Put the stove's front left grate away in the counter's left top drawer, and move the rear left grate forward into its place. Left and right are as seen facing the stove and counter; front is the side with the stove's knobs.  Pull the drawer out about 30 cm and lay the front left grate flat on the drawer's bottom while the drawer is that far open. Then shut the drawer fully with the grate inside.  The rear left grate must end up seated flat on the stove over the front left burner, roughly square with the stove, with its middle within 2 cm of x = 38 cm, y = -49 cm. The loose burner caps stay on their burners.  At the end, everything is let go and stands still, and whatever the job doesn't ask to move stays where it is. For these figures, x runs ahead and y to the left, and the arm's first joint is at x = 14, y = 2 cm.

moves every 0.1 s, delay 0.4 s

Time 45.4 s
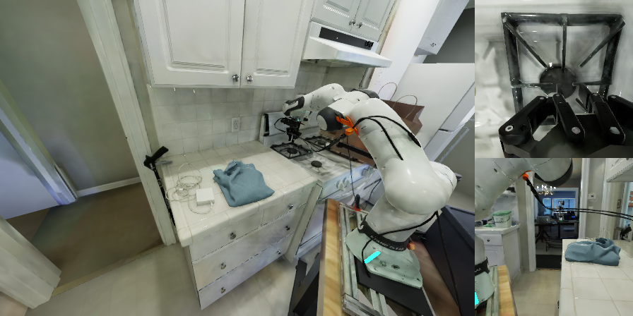C531 R615618523504600504453498588027e612531401

R497519495495500504500
R496519495495500504500
R496520495496500504500
R496520495496500504500
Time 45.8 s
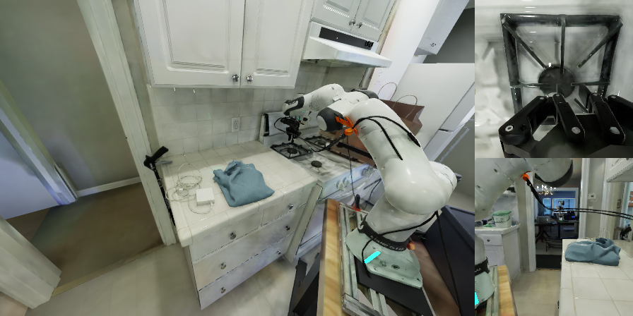C531 R614618523504600504453498588027e612532402

R496520494496500504500
R496520494496500504500
R496520494496500504500
R496520494496500504500
R496520494496500504500
R498517495496500504500
R499512497497500503500
R500504499
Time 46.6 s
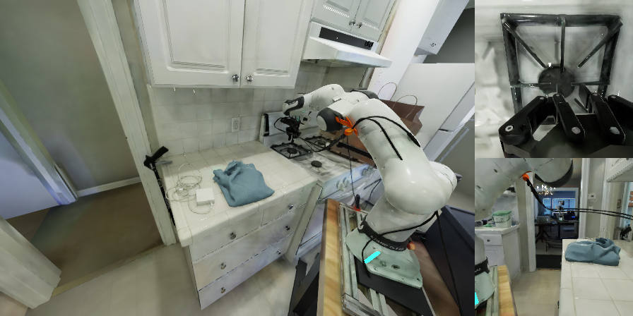C531 R614618523503600503453499588027e612532402

hold
R497498500
R497498500
R498499500
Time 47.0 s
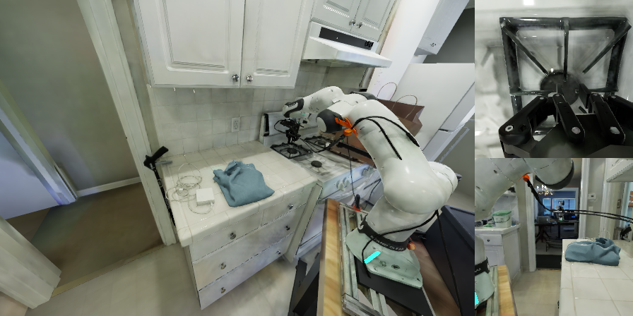C531 R614623522501600501454500589027e612533403

hold
hold
hold
R500511499
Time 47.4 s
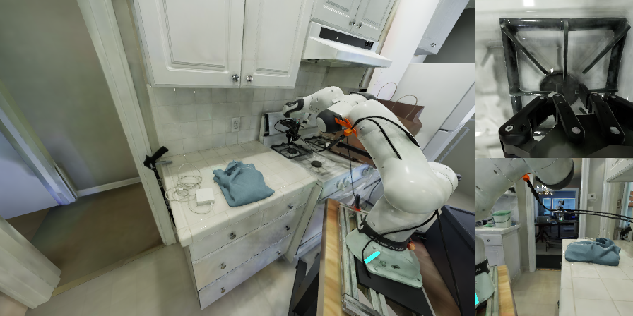C531 R614623522500600500454500589027e613534403

R500522498
R501529498
R502533499
R503529501
R504524502
R504515502
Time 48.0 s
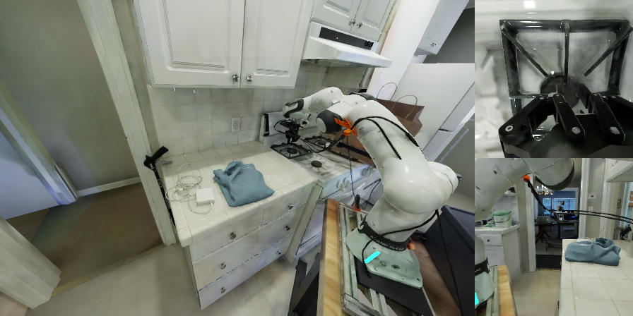C531 R613625521499600499454501589027e613535404

R503507502
R502502502
hold
hold
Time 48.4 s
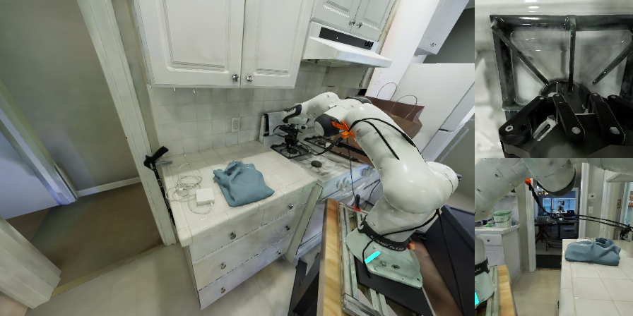C531 R614634521500600498454502589027e612538405

hold
R500500497
R499499496
R499497497
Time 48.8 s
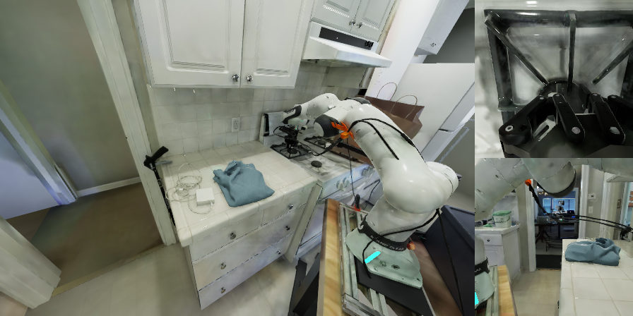C531 R614635522500600499453501588027e612539405

R498496497
R498496497
R498497497
R499497497
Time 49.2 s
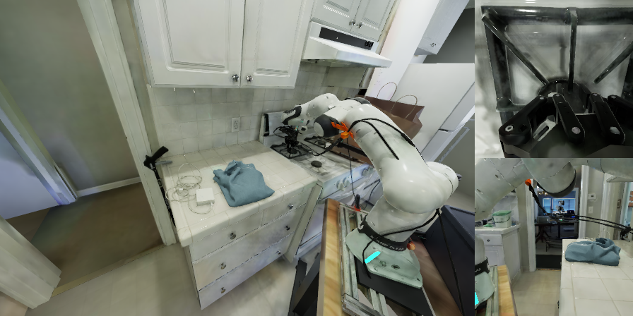C531 R615636522500600500453500588027e612539405

R499497497
R499497498
R499497498
R499498498
R499499498
R499499498
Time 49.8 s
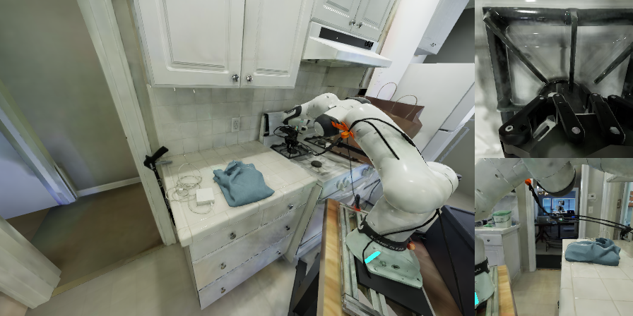C531 R614635522500600500453500588027e612539405

R499499498
R499498499
R499498499
R500498499
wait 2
R500499499500499499473
R500499499500499499473
R500499499500500499477
R501499500500500499486
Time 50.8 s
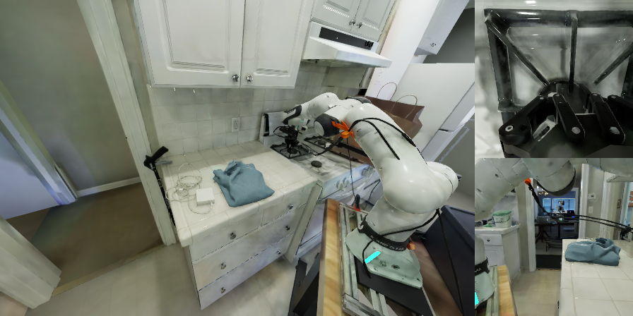C531 R614635521499600500453500588027e612538405

R501499500500500499492
R501499500500500499492
R501499500500500499492
hold
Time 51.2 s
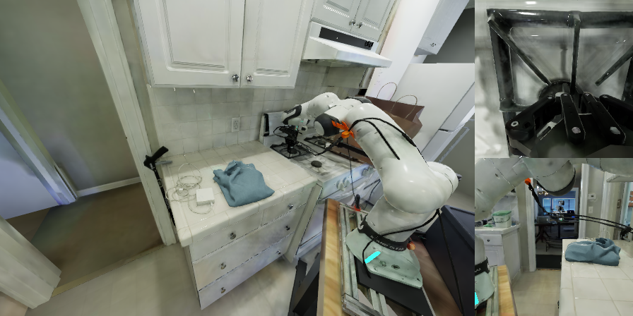C531 R614635521499600500453500588009e612538405

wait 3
R501488500
R501477500
R501464500
R501451500
R502443500
R502440501
R503450501
R503462502
R504473502
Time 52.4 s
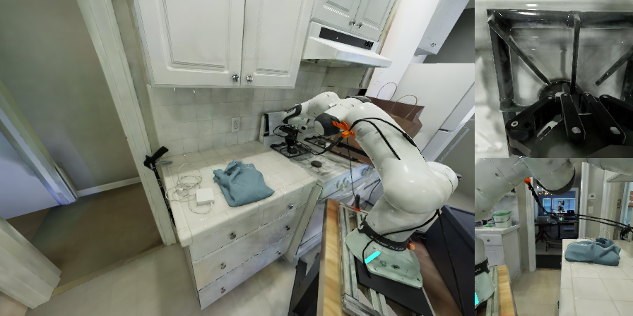C531 R613632521500600500452500588009e612537404

R504479502
R504480502
R504479503
R504479503
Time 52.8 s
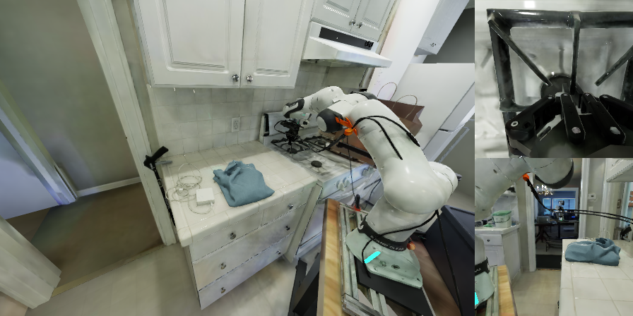C531 R613624521499600500452500588009e612533403

R503479503
R511478492
R519477480
R530474462500500499492
R538471448
R542468436502498500492
R543467429
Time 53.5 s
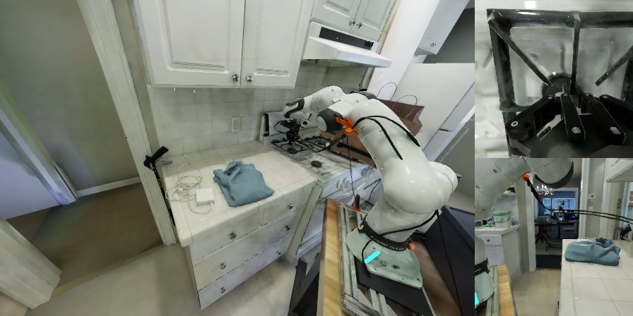C531 R614624519499600499452501588009e612532402

R541468426502498502492
R539469425502498503492
R536472431502498504492
R535475437503498504492
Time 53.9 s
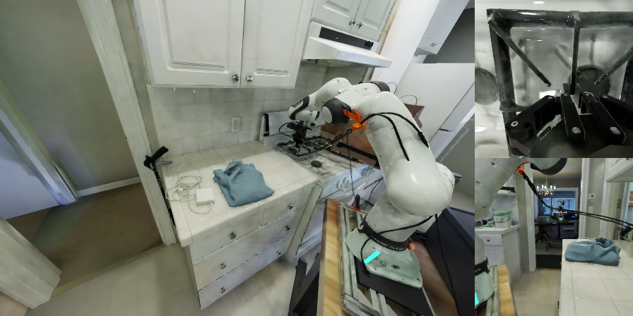C531 R626623507502600498452503588009e612521394

R528485452504498503492
R523495466505499503492
R515500484505499502492
R511501498505499501492
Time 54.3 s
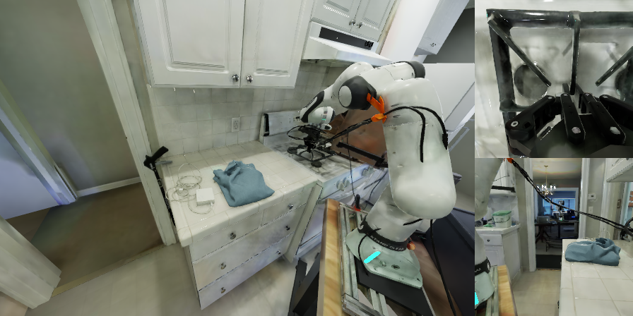C531 R639622485503600496451505587009e615506381

R507492510506500501492e510496496
R504484518506501501492e510496497
R503479523506501502492
R504475524506501502492
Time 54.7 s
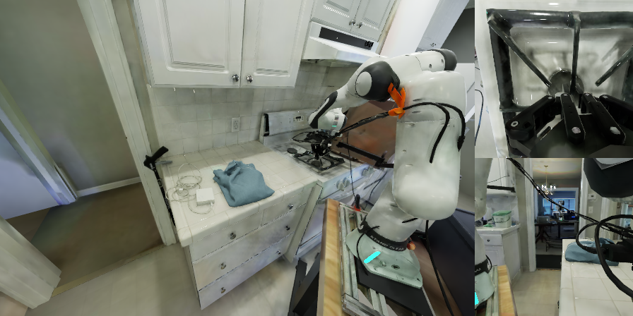C531 R645627469501600495449505586009e621499374

R506474524506502502492
R506474524506502501492
R506474524506502502492
R506474524506502502492
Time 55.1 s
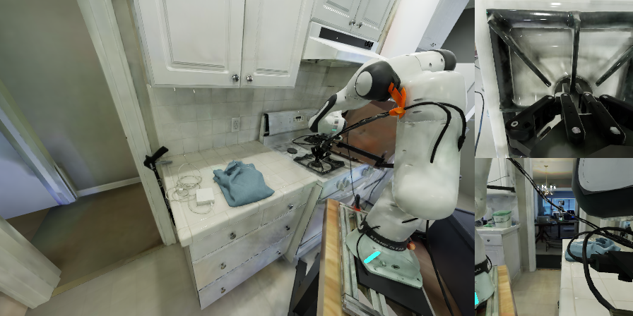C531 R645631467501600494448505585009e621499374

R506479524506502502492
R506483525506502502492
R505487526506502502492
R505491526506501501492
R506494527505501501492
R507496528505501501492
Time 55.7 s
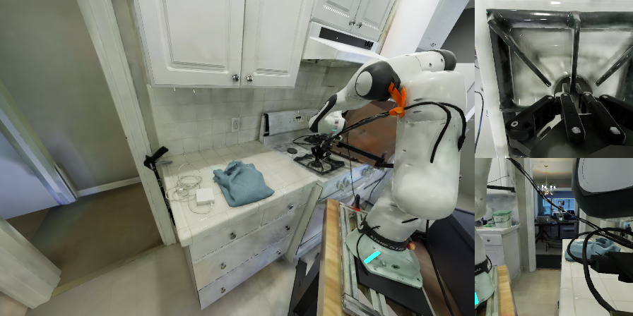C531 R645631467501600495448505585009e621499375

R508498528505502501492
R508499528504502500492
R500500500500500500492
hold
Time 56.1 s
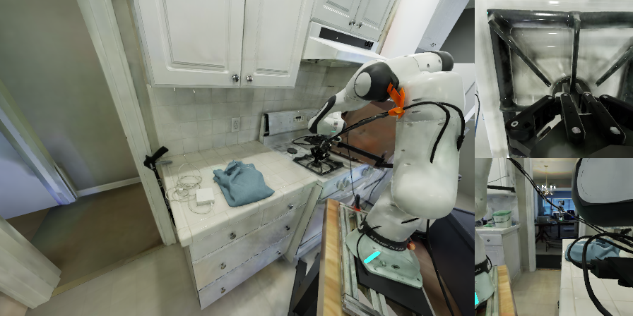C531 R645633468500600496448504585009e621499375

hold
hold
hold
hold
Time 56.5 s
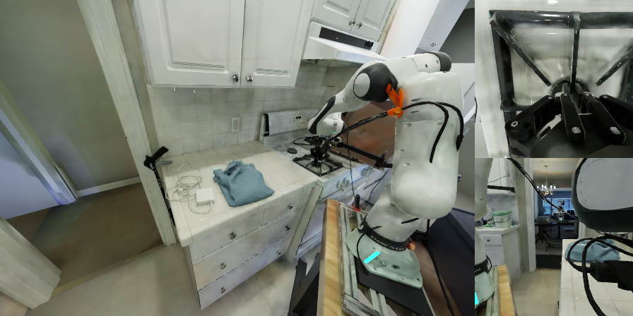C531 R644634468500600497448503585009e621500376

R501489500
R501478500
R502471504
R505463510501502500491
R508461520504504500491
R512461528506505500492
R511464528506505501492
R510468526505504500492
R508470525504503500492
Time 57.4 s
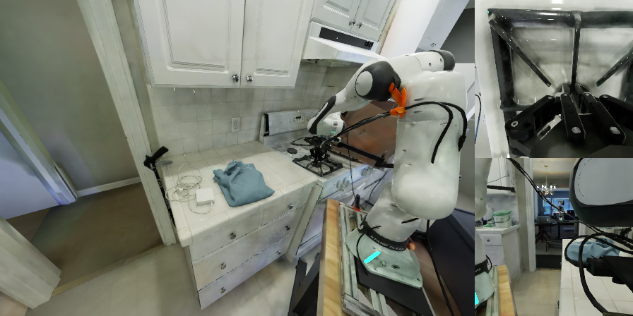C531 R643633466501600495446505584009e621499374

R507472524504503500492
R507472524504503500492
R507472524504503500492
R507472524504503500492
